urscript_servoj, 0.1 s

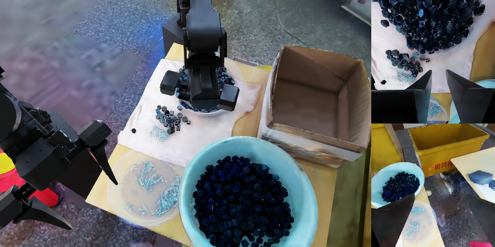R joints -1 70 75 -44 -1 0, 351 -315 293, 78 0 -63, -1 -100 -1, 86. L joints -45 121 107 -74 0 -159, 294 18 100, 2 -2 -100, 91 42 1, 22. Camera 521 -278 716, -31 34 -89, 74 67 0
servoj([-0.0186, 1.2134, 1.3011, -0.7701, -0.0188, 0.0013]) # right
rq_move(0) # right
servoj([-0.7798, 2.1082, 1.8601, -1.2956, 0.0029, -2.7797]) # left
rq_move(190) # left

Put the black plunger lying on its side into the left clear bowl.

servoj([-0.8342, 2.2656, 2.0488, -1.4007, 0.0041, -3.0332]) # left
rq_move(191) # left
